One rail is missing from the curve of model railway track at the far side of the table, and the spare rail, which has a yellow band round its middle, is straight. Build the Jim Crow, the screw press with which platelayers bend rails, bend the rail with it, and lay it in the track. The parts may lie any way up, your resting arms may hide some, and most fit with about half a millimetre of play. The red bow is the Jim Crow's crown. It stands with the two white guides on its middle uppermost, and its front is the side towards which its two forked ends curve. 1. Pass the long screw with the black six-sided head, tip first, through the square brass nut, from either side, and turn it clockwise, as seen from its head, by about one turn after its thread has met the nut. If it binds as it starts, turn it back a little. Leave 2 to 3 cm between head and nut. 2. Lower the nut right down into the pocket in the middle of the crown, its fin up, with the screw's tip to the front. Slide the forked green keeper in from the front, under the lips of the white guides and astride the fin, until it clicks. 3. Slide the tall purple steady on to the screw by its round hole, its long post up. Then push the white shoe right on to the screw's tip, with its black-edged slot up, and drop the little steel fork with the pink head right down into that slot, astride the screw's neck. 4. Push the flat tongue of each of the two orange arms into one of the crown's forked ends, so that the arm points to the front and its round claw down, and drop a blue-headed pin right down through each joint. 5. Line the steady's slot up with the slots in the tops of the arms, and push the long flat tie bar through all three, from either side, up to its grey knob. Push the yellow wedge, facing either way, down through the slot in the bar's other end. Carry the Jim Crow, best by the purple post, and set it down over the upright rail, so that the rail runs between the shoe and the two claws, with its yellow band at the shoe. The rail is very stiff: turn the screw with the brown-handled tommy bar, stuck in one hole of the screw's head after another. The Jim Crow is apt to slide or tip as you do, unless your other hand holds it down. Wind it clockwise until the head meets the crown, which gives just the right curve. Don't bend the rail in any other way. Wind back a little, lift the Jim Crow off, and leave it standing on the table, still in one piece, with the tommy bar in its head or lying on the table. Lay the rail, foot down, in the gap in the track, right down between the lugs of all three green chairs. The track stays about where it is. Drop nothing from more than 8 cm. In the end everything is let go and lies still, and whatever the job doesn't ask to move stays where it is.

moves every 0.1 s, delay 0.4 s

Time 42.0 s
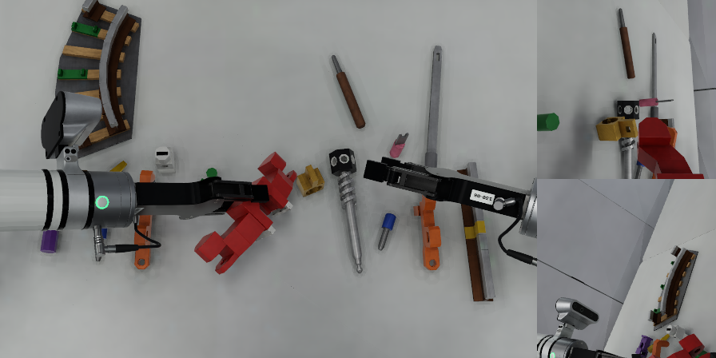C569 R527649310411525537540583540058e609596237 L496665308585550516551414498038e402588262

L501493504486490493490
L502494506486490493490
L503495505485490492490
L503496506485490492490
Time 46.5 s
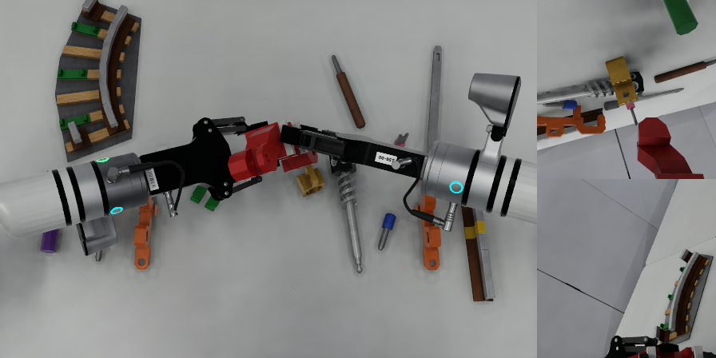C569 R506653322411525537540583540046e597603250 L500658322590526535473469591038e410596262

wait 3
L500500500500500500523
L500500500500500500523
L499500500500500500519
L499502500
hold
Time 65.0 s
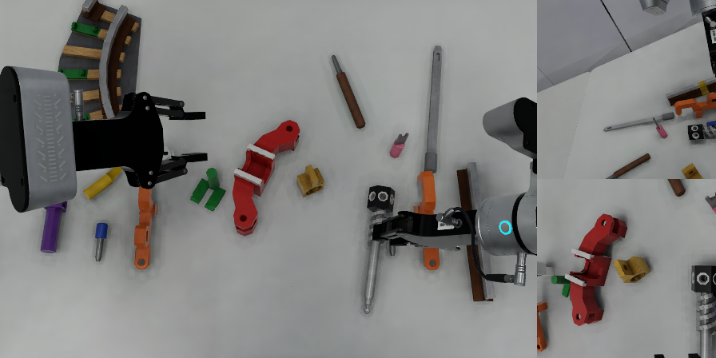C569 R533673299443580517581559492021e601559272 L483642317575557532503545411035e389570254

R494495502493494485500 L500505499485496488500
R496497502494494484500 L500505499485496489500
R496498501495496483500 L501504499485496489500
R495498500496497483500 L502503500485497489500
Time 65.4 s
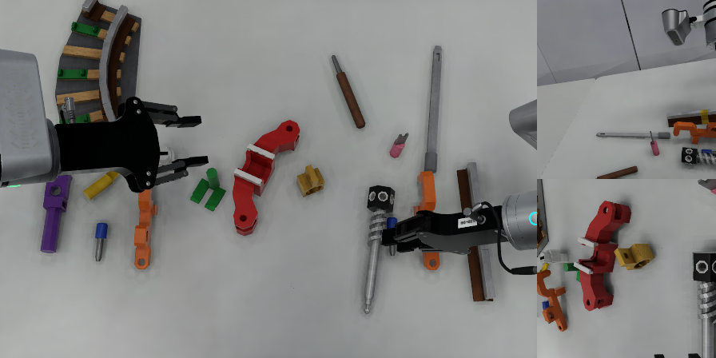C569 R534674297435575506575566489021e599563272 L482644316582550527517524404035e391579252

R495498500496496483500 L502502501491498493500
R496499500496497482500 L502500500497500498500
R495499499495496482500
R495499498495496483500
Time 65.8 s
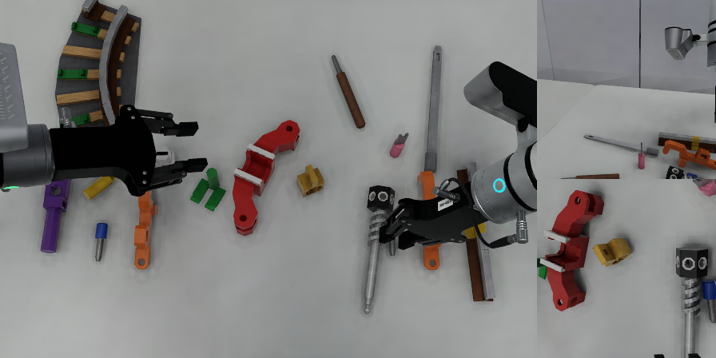C569 R535673298455589495588544485021e581550282 L482646316588541522525499403035e394585253

R496500497495496483500
R498500496494497482500
R498501496496497489500
R498502495499497497500
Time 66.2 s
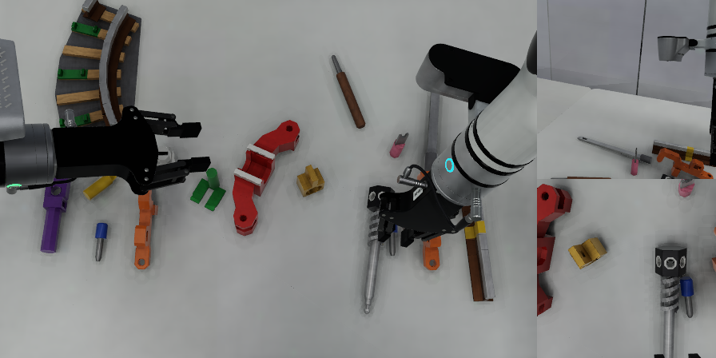C569 R535673298479597488597519483021e556544285 L483646316590539521525493403035e396587255

R502502497
hold
hold
hold
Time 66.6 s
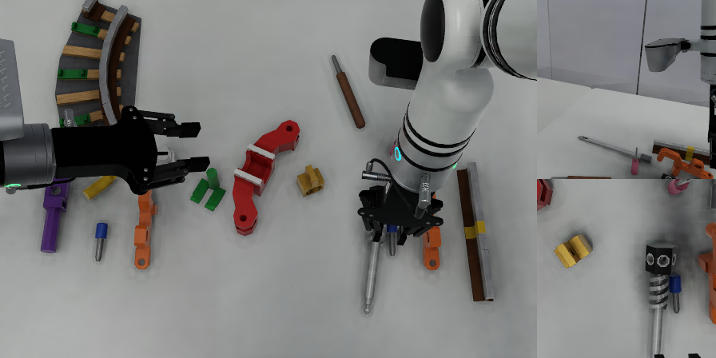C569 R534672298498598483599500485021e539546282 L482646316590539521525493403035e396587255

R500515501
R499530503499502500500
R499526498
R501524495
R500525498499501500500
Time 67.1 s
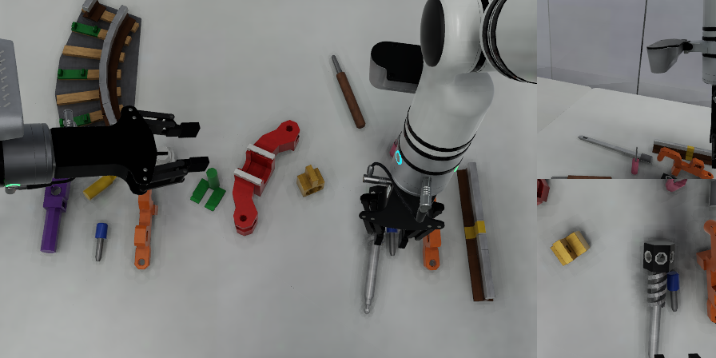C569 R534673297498598483599499485021e539546282 L482646316590539521525493403035e396587255

R500524497
R500520494
R500517494
R501514495
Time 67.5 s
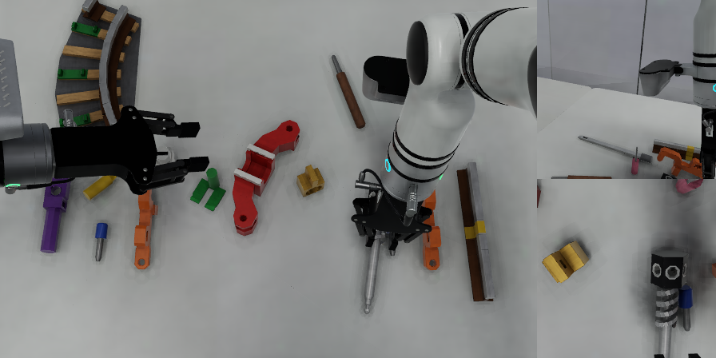C569 R533683299497598483599500484021e539557283 L482646316590539521525493403035e396587255

R500511497
R500508497
R500507497
R501508498
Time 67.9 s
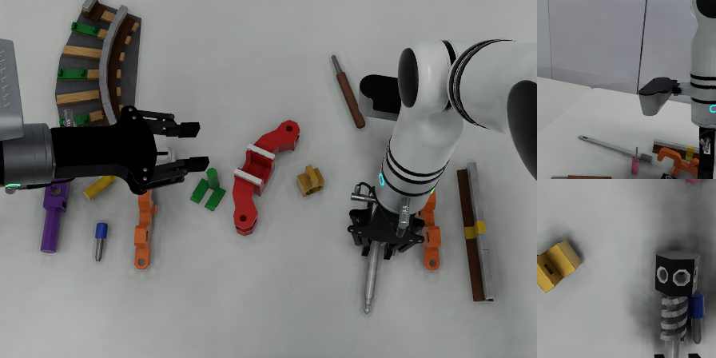C569 R533691298497598482599500483021e540565283 L482646316590539521525493403035e396587255

R501508498
R500508496
R500505497
R500503498500500500479
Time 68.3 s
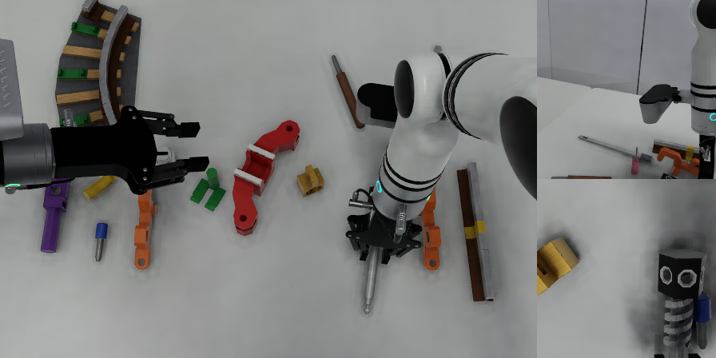C569 R533694297497598482599500483021e540568283 L482646316590539521525493403035e396587255

R501501500500501500479
R501501499499501500488
R501501498499500500488
R501501498500500500488
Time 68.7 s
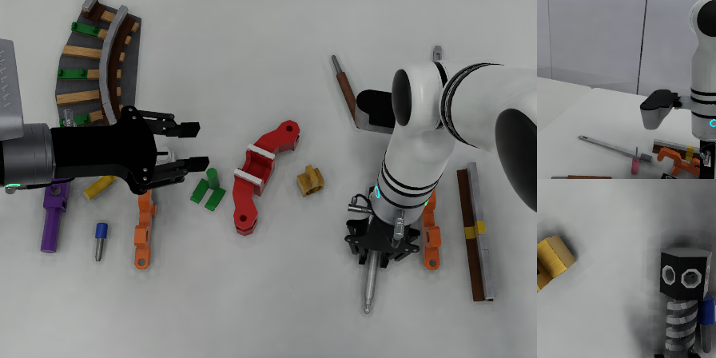C569 R533696297497598482599500483017e540570283 L482646316590539521525493403035e396587255

R501501498
hold
hold
hold
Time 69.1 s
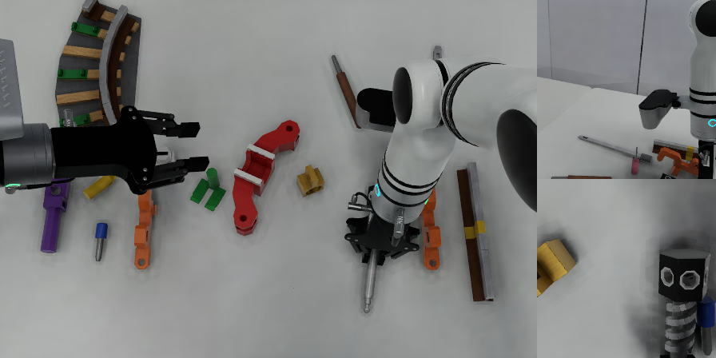C569 R533696297497598482598500483012e541570283 L482646316590539521525493403035e396587255

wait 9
R499491499500498502490
R498481500501496504490
R495479507504492508490
R492482514506489512490
R492485512506489513490
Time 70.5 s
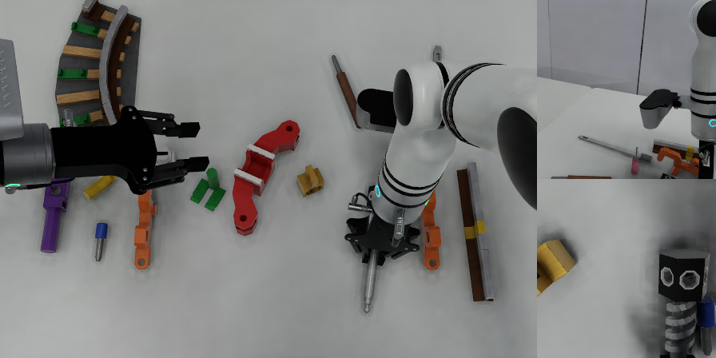C569 R533696297497598482598500482012e541570283 L482646316590539521525493403035e396587255

R493487512506490513490
R493487511507490512490
R493488512508490512490
R492488511508490512490
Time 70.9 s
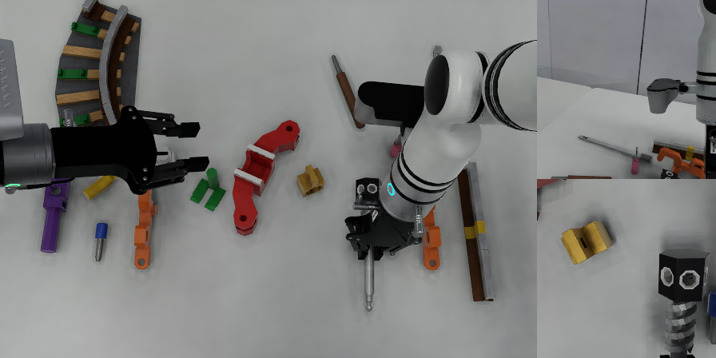C569 R530690297488598484599512496012e546561285 L482646316590539521525493403035e396587255

R494489511508490511490
R493489510509490511490
R493489511509490511490
R494490510510491510490
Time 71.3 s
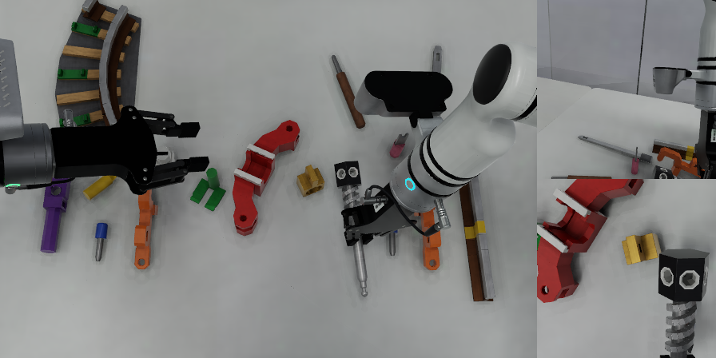C569 R525684301470595491593531519012e560557287 L482646316590539521525493403035e396587255

R494490510510491510490
R494490509510491510490
R494490510511491510490
R494490510512492510490
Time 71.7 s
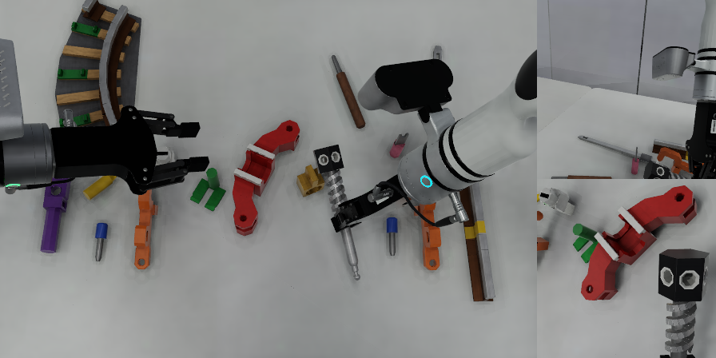C569 R521680304457590496583541537012e572558286 L482646316590539521525493403035e396587255

R494491509512492510490
R494491509512492509490
R494491508512492509490
R493491508513493509490
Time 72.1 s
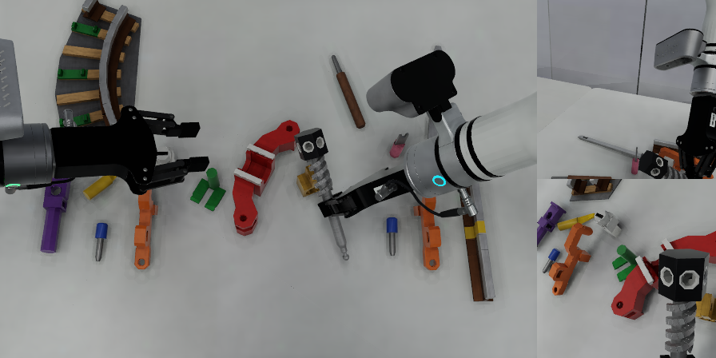C569 R516675309442581504567545559012e584563282 L482646316590539521525493403035e396587255

R494492508513493508490
R492492506513493508490
R492491507513494509490
R491492506513494509490
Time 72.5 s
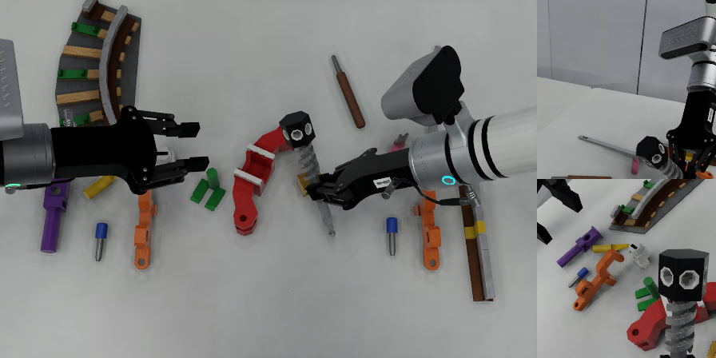C569 R512670313430571510551539576012e592571277 L482646316590539521525493403035e396587255

R491492507514494508490
R490491506514495508490
R490491506515495508490
R491491506515496508490
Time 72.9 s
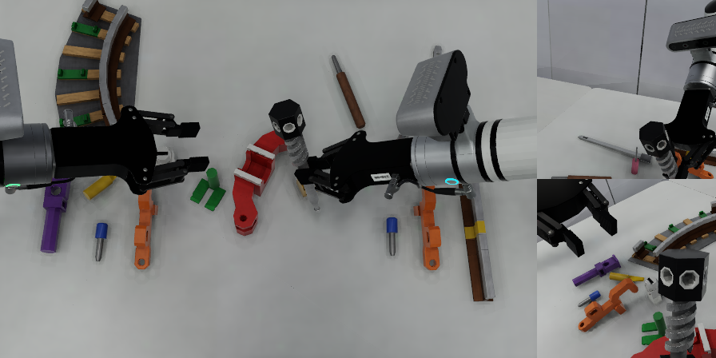C569 R508665317421559516538526589012e596579271 L482646316590539521525493403035e396587255

R490491505515496508490
R494496502508498505490
R497500498
hold
